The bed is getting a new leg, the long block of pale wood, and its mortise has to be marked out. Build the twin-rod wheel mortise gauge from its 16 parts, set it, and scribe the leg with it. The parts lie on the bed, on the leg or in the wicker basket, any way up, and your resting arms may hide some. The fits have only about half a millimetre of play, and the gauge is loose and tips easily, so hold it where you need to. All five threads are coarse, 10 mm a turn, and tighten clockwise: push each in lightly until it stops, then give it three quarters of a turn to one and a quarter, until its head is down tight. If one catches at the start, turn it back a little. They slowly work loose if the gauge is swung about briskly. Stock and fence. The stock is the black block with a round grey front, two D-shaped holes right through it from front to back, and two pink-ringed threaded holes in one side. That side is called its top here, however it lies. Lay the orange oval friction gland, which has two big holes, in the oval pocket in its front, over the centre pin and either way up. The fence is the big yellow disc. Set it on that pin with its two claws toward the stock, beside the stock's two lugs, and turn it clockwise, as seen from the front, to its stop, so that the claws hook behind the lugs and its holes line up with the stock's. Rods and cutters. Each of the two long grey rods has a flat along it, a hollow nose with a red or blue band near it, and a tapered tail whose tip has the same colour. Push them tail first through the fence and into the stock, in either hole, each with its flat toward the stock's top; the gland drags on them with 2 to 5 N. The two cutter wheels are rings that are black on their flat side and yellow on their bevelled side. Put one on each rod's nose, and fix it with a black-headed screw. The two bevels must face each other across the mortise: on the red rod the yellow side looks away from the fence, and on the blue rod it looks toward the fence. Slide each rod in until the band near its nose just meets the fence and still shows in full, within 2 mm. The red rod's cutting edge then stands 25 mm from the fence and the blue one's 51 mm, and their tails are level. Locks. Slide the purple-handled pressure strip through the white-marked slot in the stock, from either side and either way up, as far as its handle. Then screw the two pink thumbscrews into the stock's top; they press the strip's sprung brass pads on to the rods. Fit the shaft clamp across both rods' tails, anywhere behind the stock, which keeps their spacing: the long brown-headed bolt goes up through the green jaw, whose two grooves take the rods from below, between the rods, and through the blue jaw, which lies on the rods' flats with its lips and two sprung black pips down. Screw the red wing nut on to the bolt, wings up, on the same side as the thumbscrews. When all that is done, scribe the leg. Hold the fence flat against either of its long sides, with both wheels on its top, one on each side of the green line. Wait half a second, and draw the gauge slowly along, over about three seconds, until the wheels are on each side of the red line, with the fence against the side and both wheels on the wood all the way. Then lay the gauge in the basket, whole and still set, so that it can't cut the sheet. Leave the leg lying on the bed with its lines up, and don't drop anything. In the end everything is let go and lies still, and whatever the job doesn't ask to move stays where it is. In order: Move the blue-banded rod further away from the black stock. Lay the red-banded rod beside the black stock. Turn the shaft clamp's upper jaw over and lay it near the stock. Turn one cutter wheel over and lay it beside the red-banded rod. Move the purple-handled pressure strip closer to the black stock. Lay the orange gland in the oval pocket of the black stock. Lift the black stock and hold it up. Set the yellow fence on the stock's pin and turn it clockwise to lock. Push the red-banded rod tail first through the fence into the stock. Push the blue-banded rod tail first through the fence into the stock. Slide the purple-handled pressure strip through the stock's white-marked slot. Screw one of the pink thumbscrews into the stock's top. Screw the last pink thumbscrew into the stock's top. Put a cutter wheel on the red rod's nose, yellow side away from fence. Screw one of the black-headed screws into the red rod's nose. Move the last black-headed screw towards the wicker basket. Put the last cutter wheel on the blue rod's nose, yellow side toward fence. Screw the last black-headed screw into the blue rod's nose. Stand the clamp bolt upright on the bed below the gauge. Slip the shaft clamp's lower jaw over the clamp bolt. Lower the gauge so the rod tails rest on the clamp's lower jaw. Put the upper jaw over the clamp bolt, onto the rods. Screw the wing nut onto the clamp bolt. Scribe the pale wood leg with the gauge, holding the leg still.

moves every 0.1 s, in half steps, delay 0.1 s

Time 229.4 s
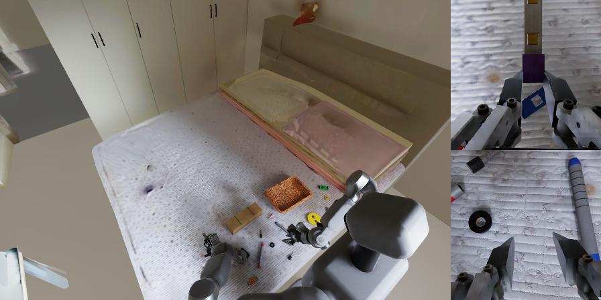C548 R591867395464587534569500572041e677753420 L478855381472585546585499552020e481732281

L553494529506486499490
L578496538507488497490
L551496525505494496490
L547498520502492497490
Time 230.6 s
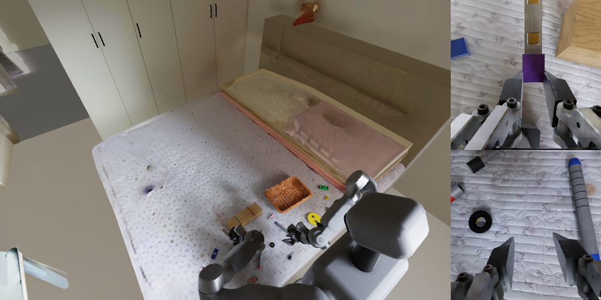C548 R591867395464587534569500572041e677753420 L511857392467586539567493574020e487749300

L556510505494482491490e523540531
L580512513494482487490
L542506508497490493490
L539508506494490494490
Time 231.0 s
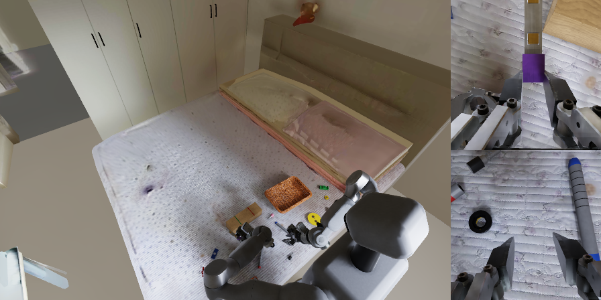C548 R591867395464587534569500572041e677753420 L521859392468589531559493581020e490755305

L554518501489486491490
L574520507490486489490
L562526504487484487490
L554530504485484486490
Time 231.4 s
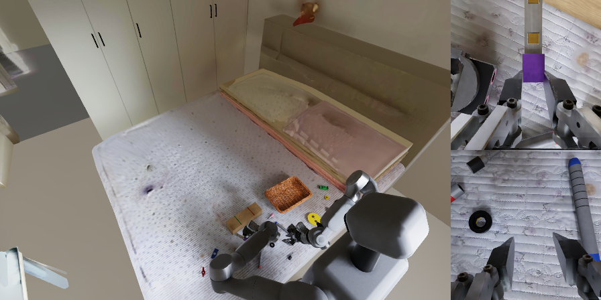C548 R591867395464587534569500572041e677753420 L534863391472594521550496587020e496760313

L538526507488486490490
L525518506492492495490e518496535
L511520505e509490527
L500522507
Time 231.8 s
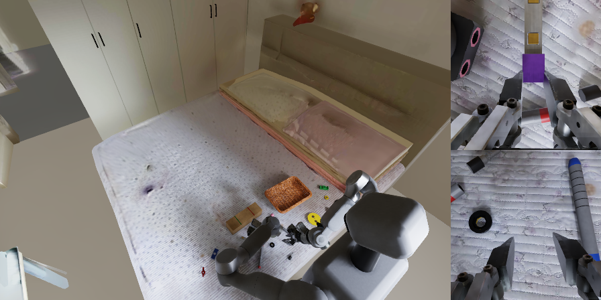C548 R591867395464587534569500572041e677753420 L542868391477597511543500590020e502764319

L502524501
L505520503
L504514505
L502512504
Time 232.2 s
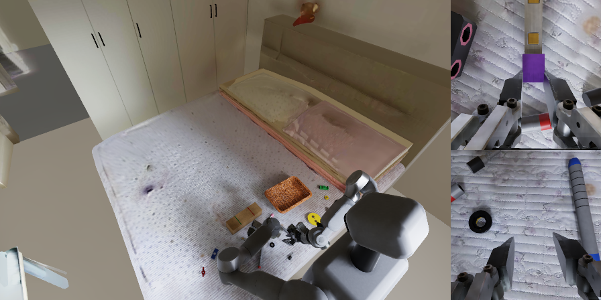C548 R591867395464587534569500572041e677753420 L542873391477597511543500590020e503764321

L502508504e501488513
L502508504e500486514
L497506508
L497510505
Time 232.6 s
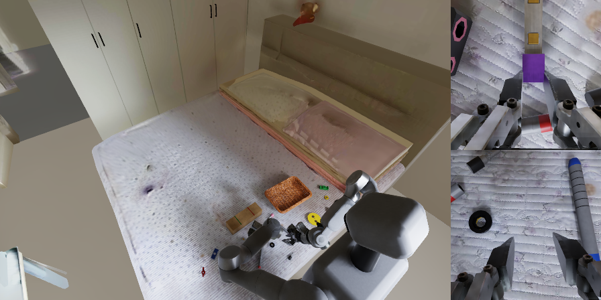C548 R591867395464587534569500572041e677753420 L543875391477597511543500590020e504764323

L501508503
hold
L501500506
L501498506
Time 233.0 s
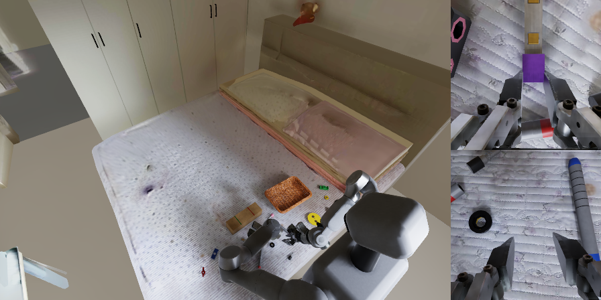C548 R591867395464587534569500572041e677753420 L543876391476597511543500590020e504764323

L501498506
hold
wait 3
L500500500500500500514
L500500500500500500512
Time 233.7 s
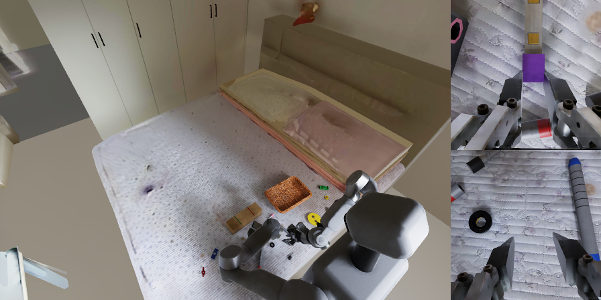C548 R591867395464587534569500572041e677753420 L543876392476597511543500590020e504764323

L500500500500500500510
hold
hold
hold
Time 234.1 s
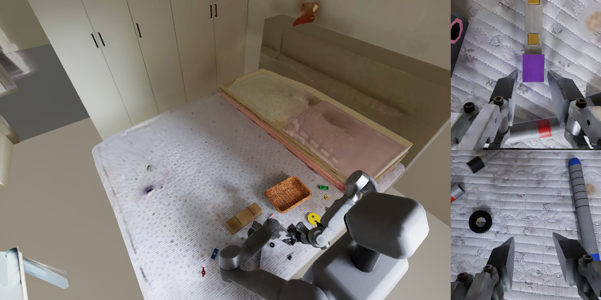C548 R591867395464587534569500572041e677753420 L543876392476597511543500590031e504764323

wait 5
L504480498
L509460494
L507448488
L504448486
L486462465497514498500
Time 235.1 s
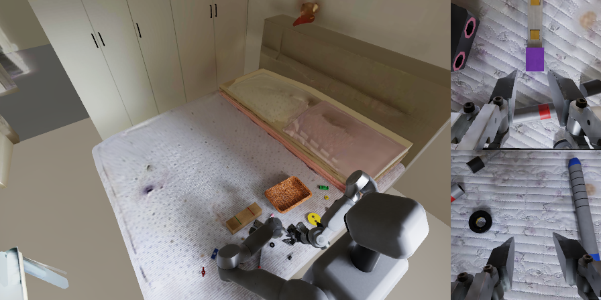C548 R591867395464587534569500572041e677753420 L544869390476596511543500590031e501760322

L472474447495528497500
L472486454496520500500e463458469
L482490453497518498500e470462472
L480490442493524496500
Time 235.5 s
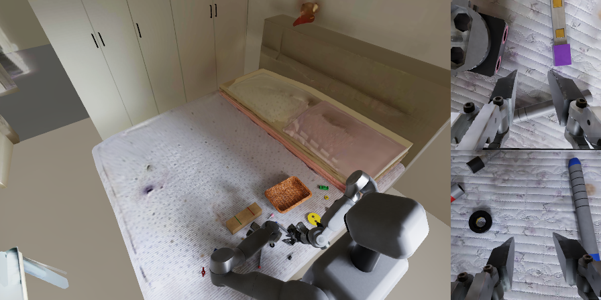C548 R591867395464587534569500572041e677753420 L540864382480597512556502583031e494753316

L470492431492524497500
L482490434493522496500
L490490430493522493500
L491492428493522493500
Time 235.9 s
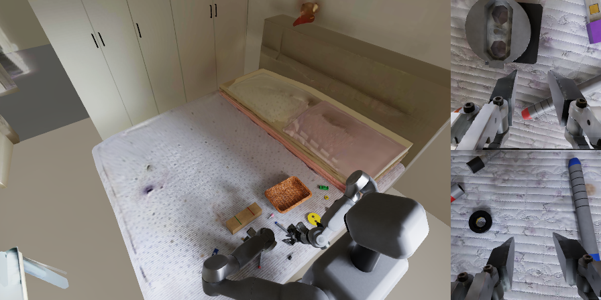C548 R591867395464587534569500572041e677753420 L536862368485598509569504572031e488747306

L493494455495512497500
L500494455496512495500
L504492441494516491500
L501494423491516492500
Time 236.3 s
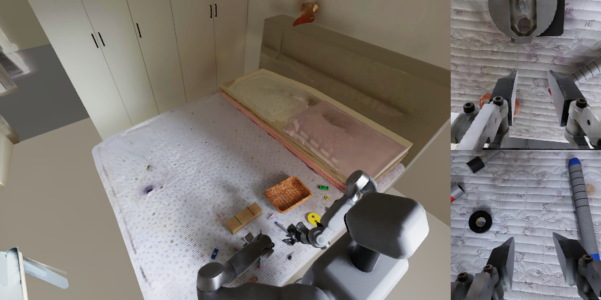C548 R591867395464587534569500572041e677753420 L535861357490599507577503564031e485743298

L503494454496512495500e492498457
L506496461496510495500e495504459
L510498459495510492500
L510498459495510492500
